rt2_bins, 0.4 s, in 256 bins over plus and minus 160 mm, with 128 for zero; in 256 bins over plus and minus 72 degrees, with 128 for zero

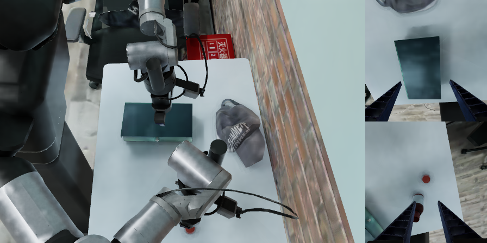R 369 -245 145, 0 0 -100, -31 -95 0, 46. L 314 88 164, 10 8 -99, -13 -99 -9, 102. Camera 338 -529 1057, 3 54 -84, 100 -5 0

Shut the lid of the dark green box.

1 128 128 128 128 128 128 140 128 128 128 128 128 128 1
